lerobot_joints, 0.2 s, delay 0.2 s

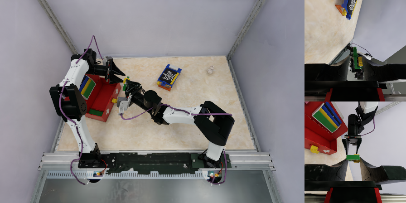R joints 57 105 59 51 2 -66, 332 132 245, 57 81 9, 31 -31 90, 38. L joints 2 120 108 -70 68 -22, 400 163 220, 10 -93 -36, 27 -32 91, 41. Camera -107 -19 862, 48 3 -88, 0 -100 -3
{"right_j1.pos": 57.4, "right_j2.pos": 104.8, "right_j3.pos": 59.2, "right_j4.pos": 50.9, "right_j5.pos": 2.3, "right_j6.pos": -66.0, "right_grip.pos": 43, "left_j1.pos": 2.5, "left_j2.pos": 120.0, "left_j3.pos": 108.3, "left_j4.pos": -69.8, "left_j5.pos": 68.0, "left_j6.pos": -22.0, "left_grip.pos": 46}

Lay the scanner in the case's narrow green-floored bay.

{"right_j1.pos": 57.4, "right_j2.pos": 104.7, "right_j3.pos": 58.9, "right_j4.pos": 51.0, "right_j5.pos": 6.0, "right_j6.pos": -66.3, "right_grip.pos": 0, "left_j1.pos": 3.1, "left_j2.pos": 120.7, "left_j3.pos": 109.5, "left_j4.pos": -73.3, "left_j5.pos": 69.1, "left_j6.pos": -19.8, "left_grip.pos": 48}
